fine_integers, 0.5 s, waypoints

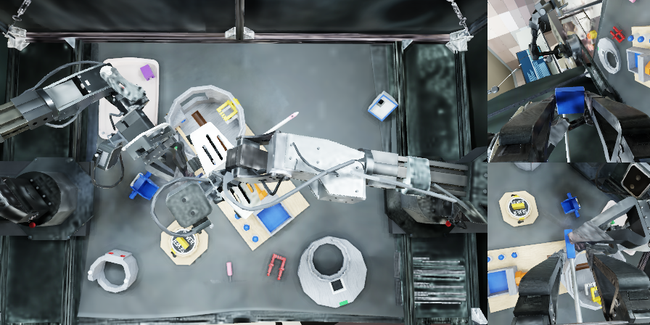R 36 75 286, -9 57 -82, 82 51 27, 25. L 33 96 269, -79 -57 -23, 33 -7 -94, 34. Camera 7 6 846, 10 -2 -99, 0 -100 2
3646,7511,28575,-12123,-24107,-6952,2532,3333,9643,26872,-12358,-18049,16229,3426

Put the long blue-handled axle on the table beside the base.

3558,7565,27069,-12120,-24341,-6569,2684,3352,9644,26868,-12360,-18044,16227,0
